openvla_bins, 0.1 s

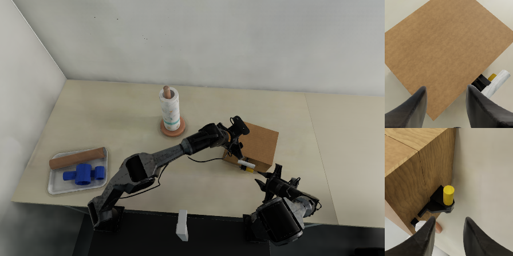R 283 207 927, -42 -20 88, -30 95 7, 28. L 179 58 901, 51 16 84, 46 78 -43, 39. Camera 1021, 1 -48 -88

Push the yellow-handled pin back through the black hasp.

128 128 128 128 128 128 72 128 128 128 128 128 128 102
